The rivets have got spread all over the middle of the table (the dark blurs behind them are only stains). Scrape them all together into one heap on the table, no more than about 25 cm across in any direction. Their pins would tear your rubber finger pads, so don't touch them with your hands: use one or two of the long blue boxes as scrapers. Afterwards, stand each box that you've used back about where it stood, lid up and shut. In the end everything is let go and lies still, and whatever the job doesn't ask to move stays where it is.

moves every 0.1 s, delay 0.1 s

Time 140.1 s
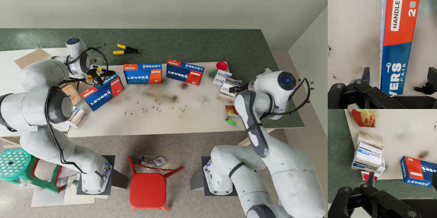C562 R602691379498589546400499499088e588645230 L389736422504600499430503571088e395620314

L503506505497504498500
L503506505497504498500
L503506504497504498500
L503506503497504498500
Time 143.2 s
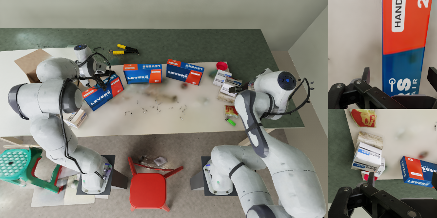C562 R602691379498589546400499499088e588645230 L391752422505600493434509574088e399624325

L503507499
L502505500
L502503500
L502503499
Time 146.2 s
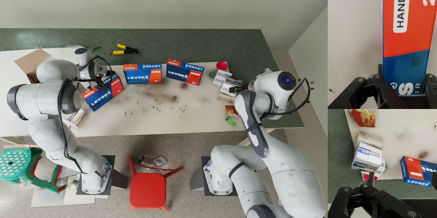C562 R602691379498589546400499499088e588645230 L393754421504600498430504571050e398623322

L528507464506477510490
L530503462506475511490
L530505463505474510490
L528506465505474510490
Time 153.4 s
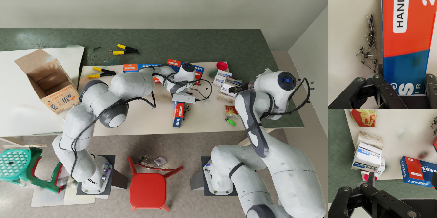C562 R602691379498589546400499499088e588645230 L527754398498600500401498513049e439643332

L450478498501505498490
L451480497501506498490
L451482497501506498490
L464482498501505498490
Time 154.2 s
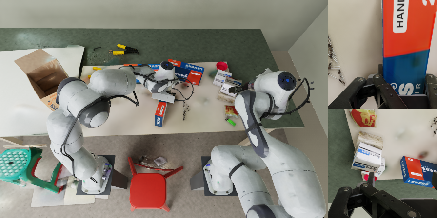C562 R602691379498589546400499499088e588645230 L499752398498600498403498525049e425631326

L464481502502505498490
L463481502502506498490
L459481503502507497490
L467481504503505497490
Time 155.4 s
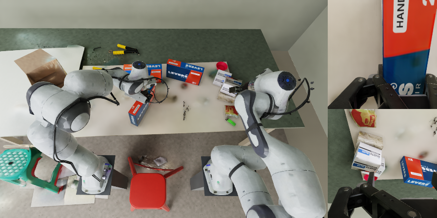C562 R602691379498589546400499499088e588645230 L464753398498600498411499545049e411622316

L466480508503506498490
L464480508503506498490
L460481509503508497490
L468481509504506497490
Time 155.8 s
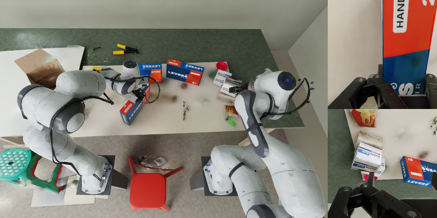C562 R602691379498589546400499499088e588645230 L452753399498600497414500551049e407621313

L466481510504506497490
L465480511504506498490
L461480512503507498490
L469480511504506498490
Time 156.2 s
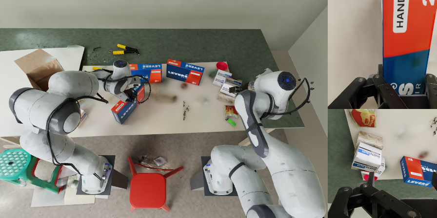C562 R602691379498589546400499499088e588645230 L439753400499600497418501558049e403620311

L466480513504506498490
L464481515504506498490
L460481517504507498490
L468481515504505498490
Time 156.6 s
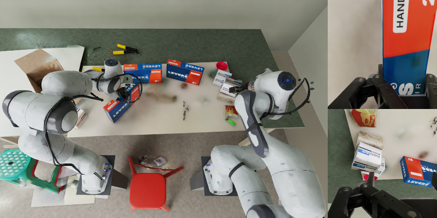C562 R602691379498589546400499499088e588645230 L427753402499600497423501563049e401620310

L466481517504505499490
L465481519504506499490
L461481522504507499490
L468480521504505499490
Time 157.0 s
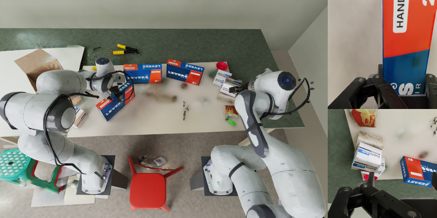C562 R602691379498589546400499499088e588645230 L418753404500600497426502567049e399619310

L467481525504505499490
L466481529504505499490
L465482533504505499490
L464485538504504500490
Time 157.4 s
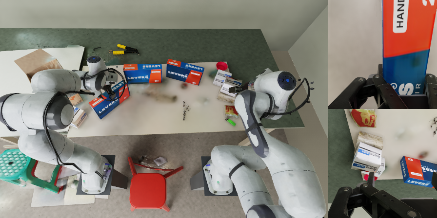C562 R602691379498589546400499499088e588645230 L407752406500600497430502571049e397620311

L467488540503504500490
L476491537502503500490
L482494536
L485495534
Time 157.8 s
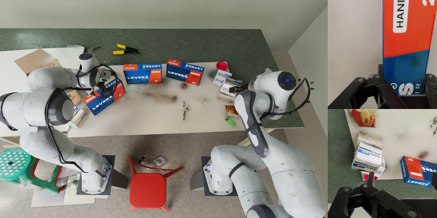C562 R602691379498589546400499499088e588645230 L396751412500600499433501574049e396620314

L490493529
L492495526
L494497523
L495498521
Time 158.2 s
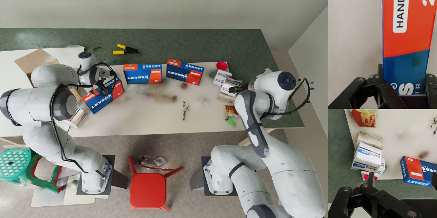C562 R602691379498589546400499499088e588645230 L395754415500600498433502574049e397622318

L495499521
L496497521
L495499522
L494501523
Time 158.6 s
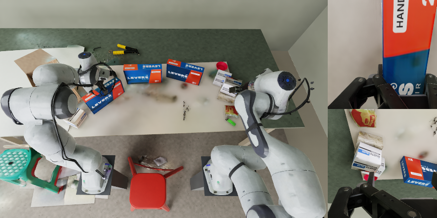C562 R602691379498589546400499499088e588645230 L394754416501600498433502574049e397622319

L493501524
L492500525
L492500525
L492500524
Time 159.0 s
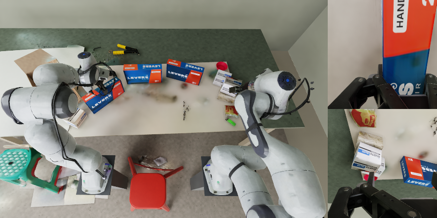C562 R602691379498589546400499499088e588645230 L394755416501600498433502574049e397622320

L493500523
L493500522
L493500522
L494500522
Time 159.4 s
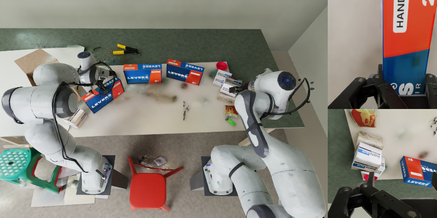C562 R602691379498589546400499499088e588645230 L393755417501600498433502574049e397622320

L494500520
L496500517
L497500514
L499500509
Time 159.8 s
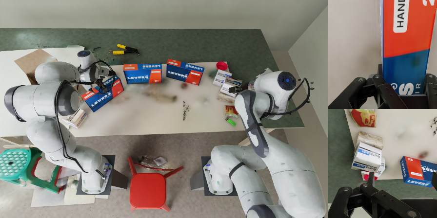C562 R602691379498589546400499499088e588645230 L392755421501600499433501574050e398623323

L500500505
L501499503
L501499502
hold
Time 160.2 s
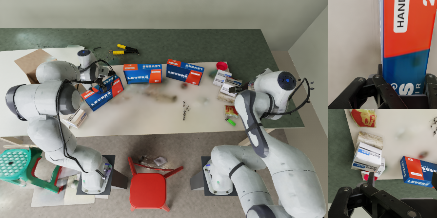C562 R602691379498589546400499499088e588645230 L391755422500600500433500574050e398624323

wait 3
L501500500501500500539
L501500499501500500539
L501500498500500500539
L501501495499500500533
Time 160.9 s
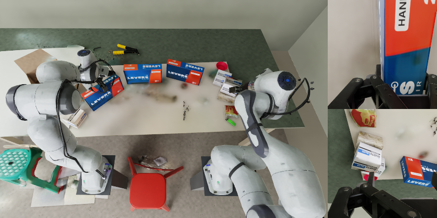C562 R602691379498589546400499499088e588645230 L391754424500600503433498574069e398624324

L501500489497500500519
L501497486497500500505
L500485484496500500500
L500472482496500500500
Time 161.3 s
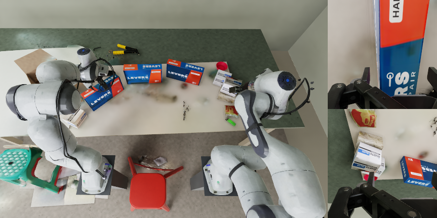C562 R602691379498589546400499499088e588645230 L392752426500600504433497575088e398624323

L500457477495500500500
L499446473495500500500
L498452469495500501500
L496463467495500502500
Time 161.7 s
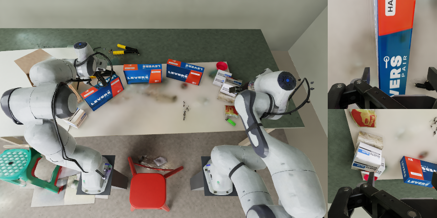C562 R602691379498589546400499499088e588645230 L393738427502600505434498575088e396621317

L495482468495500503500
L495496471494500503500
L495504473494500503500
L495507474494500503500
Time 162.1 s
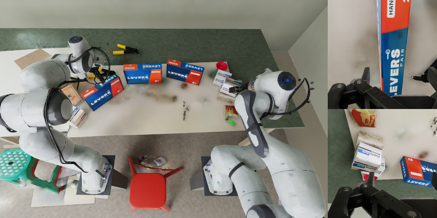C562 R602691379498589546400499499088e588645230 L393732426503600505434498575088e395620312

L495507475494500503500
L495507475494500503500
L496504479496499503500
L498501485
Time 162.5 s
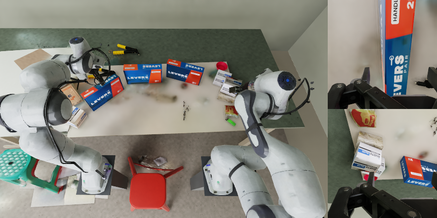C562 R602691379498589546400499499088e588645230 L392734422501600501434500575088e395620312

L499498491
L500497496
L499498499
hold
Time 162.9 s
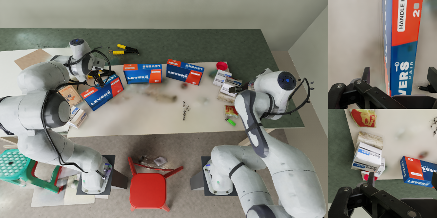C562 R602691379498589546400499499088e588645230 L392734419500600500433500574088e394619309

L500501502
L500501502
L500501502
L500501502
L500501502
L500501502
L500501502
L500501502
L500501502
L500501502
L500501502
L500501502
L500501502
L500501502
L500501502
L500501502
L500501502
L500501502
L500500502
hold
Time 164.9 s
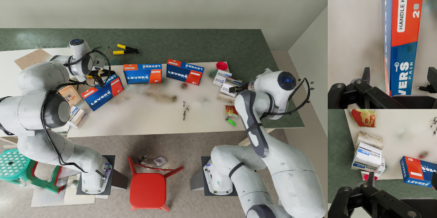C562 R602691379498589546400499499088e588645230 L392734419500600500433500574088e394619309

hold
hold
hold
hold
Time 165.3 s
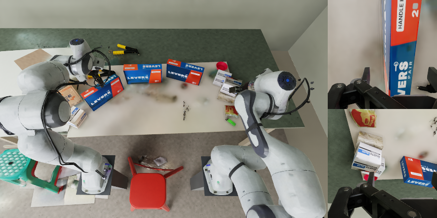C562 R602691379498589546400499499088e588645230 L392734419500600500433500574088e394619310

done
